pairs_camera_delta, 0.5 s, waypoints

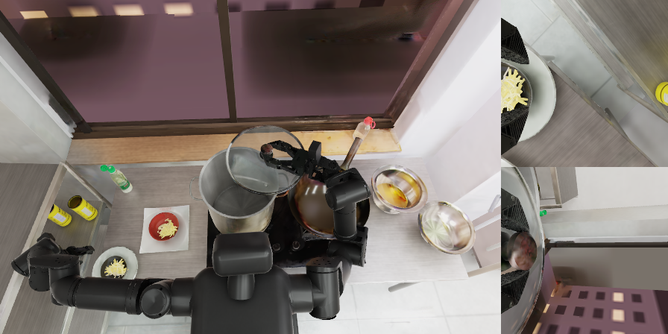R 56 -64 1101, -87 -34 36, 48 -76 44, 46. L -750 416 1356, 1 28 96, 68 -70 20, 54. Camera 1524, -1 -51 -86

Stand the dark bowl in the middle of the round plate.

R: position x=-104 y=+68 z=-34 rotation rx=+0.1 ry=-6.8 rz=-12.0 grip=-45 | L: position x=+0 y=+0 z=+0 rotation rx=+0.1 ry=+0.0 rz=+0.0 grip=+1
